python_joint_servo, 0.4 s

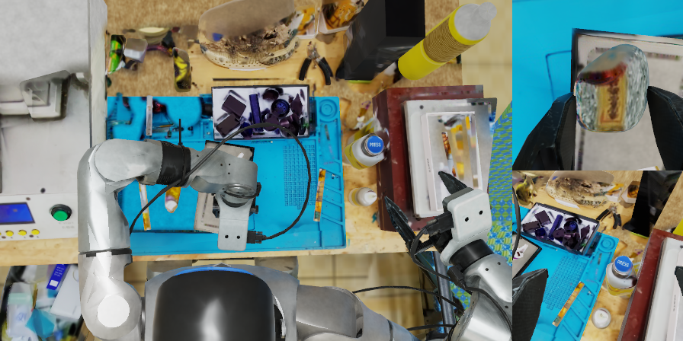R joints 36 -63 -98 -34 66 83 58, 164 -278 269, 75 33 -57, 39 -92 -3, 82. L joints -91 22 -100 -8 -8 -7 -68, 129 -22 30, -33 4 -94, 8 100 1, 41. Camera 146 -1 901, 7 -8 -99, -1 -100 8
right.servo_j([0.630, -1.104, -1.706, -0.601, 1.152, 1.454, 1.008])
right.gripper.move(0.082)
left.servo_j([-1.587, 0.384, -1.752, -0.138, -0.145, -0.117, -1.193])
left.gripper.move(0.041)

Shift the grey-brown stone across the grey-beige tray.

left.servo_j([-1.575, 0.384, -1.759, -0.139, -0.135, -0.121, -1.186])
left.gripper.move(0.027)
